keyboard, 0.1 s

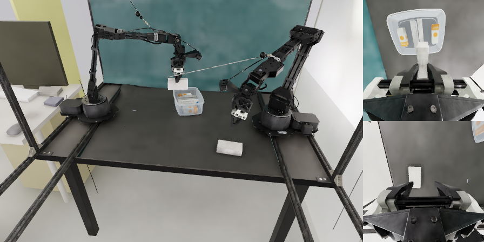R 217 535 814, -32 95 4, 18 2 98, 63. L -22 487 1126, -1 100 0, 7 0 -100, 19. Camera 665, 0 55 83, 100 0 0

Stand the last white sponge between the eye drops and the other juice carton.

R> d6 f5 s13 e1 L> d9 f1 w12 q1 x19
